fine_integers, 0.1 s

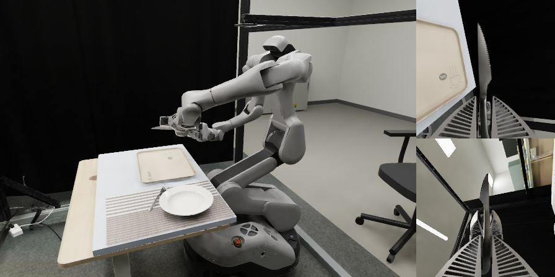R 431 -69 198, 67 63 39, 14 40 -90, 14. L 491 -56 214, -10 -91 -41, -18 -39 90, 22. Camera 777 1157 611, -32 -88 -34, -94 34 0
43127,-6873,19786,-10372,5809,-5488,1444,49099,-5618,21447,19786,-2410,184,2205

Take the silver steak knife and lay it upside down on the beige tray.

43122,-6859,19765,-10380,5807,-5488,671,49111,-5610,21445,19790,-2417,202,2502
